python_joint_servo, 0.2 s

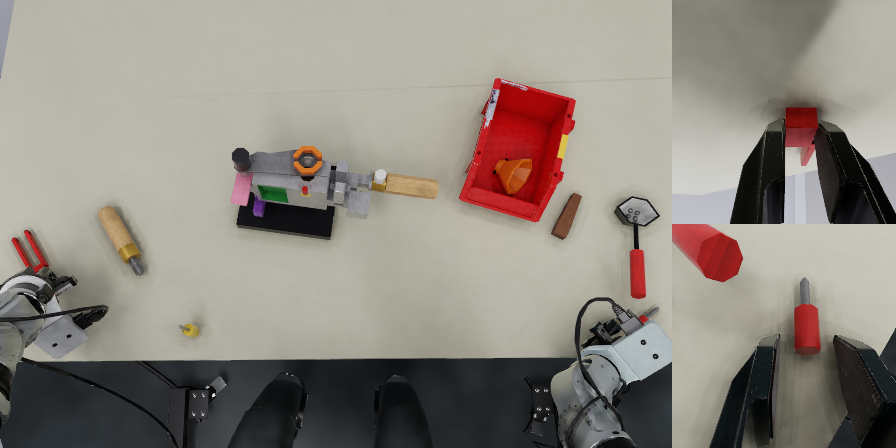R joints -3 -83 45 -7 108 -31 -46, 237 -401 9, 58 -65 -50, -75 -66 -1, 31. L joints -57 97 -85 15 50 -21 -14, 243 408 13, 40 30 -86, -62 78 -2, 16. Camera 137 -6 823, 26 2 -97, 8 -100 0
right.servo_j([-0.053, -1.448, 0.790, -0.125, 1.888, -0.538, -0.796])
right.gripper.move(0.031)
left.servo_j([-1.000, 1.689, -1.483, 0.257, 0.878, -0.362, -0.250])
left.gripper.move(0.016)

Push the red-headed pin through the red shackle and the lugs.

right.servo_j([-0.056, -1.448, 0.789, -0.127, 1.890, -0.539, -0.803])
right.gripper.move(0.000)
left.gripper.move(0.001)
